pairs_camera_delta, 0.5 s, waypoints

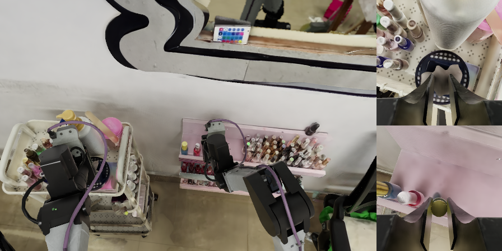R 79 80 1016, -16 -44 88, 98 -14 10, 21. L -287 110 748, -25 -36 90, 95 -26 16, 21. Camera 988, 2 -50 -87

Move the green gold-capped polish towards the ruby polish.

R: position x=+1 y=+3 z=+1 rotation rx=-0.7 ry=+0.5 rz=-0.3 grip=+13 | L: position x=-1 y=+4 z=+2 rotation rx=-0.5 ry=-0.2 rz=-0.4 grip=+29
